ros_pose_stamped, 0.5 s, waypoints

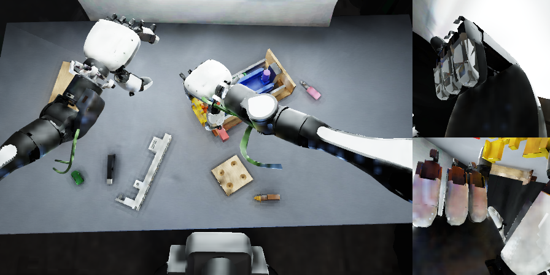R 470 36 75, -30 52 -80, -86 -50 0, 67, tips 37 118 71, 38 26 80, 25 72 4, 39 72 -9, 55 69 -26. L 547 151 191, 12 -79 -61, 84 -25 48, 72, tips 24 -121 73, 30 -26 75, 17 -69 6, 32 -69 -7, 46 -70 -20. Camera 155 8 867, 29 2 -96, 0 -100 -2
right_pose: {position: {x: 0.4700, y: 0.0363, z: 0.0755}, orientation: {x: -0.823, y: 0.473, z: 0.274, w: 0.157}}
right_gripper: {position: 0.0674}
right_thumb: {thumb_x: 0.0365, thumb_y: 0.1178, thumb_z: 0.0709}
right_index: {index_x: 0.0383, index_y: 0.0257, index_z: 0.0803}
right_middle: {middle_x: 0.0250, middle_y: 0.0723, middle_z: 0.0041}
right_ring: {ring_x: 0.0395, ring_y: 0.0723, ring_z: -0.0086}
right_little: {little_x: 0.0545, little_y: 0.0688, little_z: -0.0256}
left_pose: {position: {x: 0.5475, y: 0.1509, z: 0.1906}, orientation: {x: 0.773, y: 0.453, z: -0.166, w: 0.411}}
left_gripper: {position: 0.0724}
left_thumb: {thumb_x: 0.0237, thumb_y: -0.1210, thumb_z: 0.0726}
left_index: {index_x: 0.0303, index_y: -0.0260, index_z: 0.0751}
left_middle: {middle_x: 0.0175, middle_y: -0.0688, middle_z: 0.0059}
left_ring: {ring_x: 0.0316, ring_y: -0.0690, ring_z: -0.0074}
left_little: {little_x: 0.0459, little_y: -0.0697, little_z: -0.0204}

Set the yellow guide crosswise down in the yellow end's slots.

right_pose: {position: {x: 0.4689, y: 0.0389, z: 0.0717}, orientation: {x: -0.823, y: 0.472, z: 0.273, w: 0.157}}
right_gripper: {position: 0.0237}
right_thumb: {thumb_x: 0.0365, thumb_y: 0.1180, thumb_z: 0.0709}
right_index: {index_x: 0.0382, index_y: 0.0256, index_z: 0.0803}
left_pose: {position: {x: 0.5472, y: 0.1516, z: 0.1905}, orientation: {x: 0.773, y: 0.454, z: -0.166, w: 0.411}}
left_gripper: {position: 0.0735}
left_thumb: {thumb_x: 0.0241, thumb_y: -0.1199, thumb_z: 0.0727}
left_index: {index_x: 0.0304, index_y: -0.0267, index_z: 0.0749}
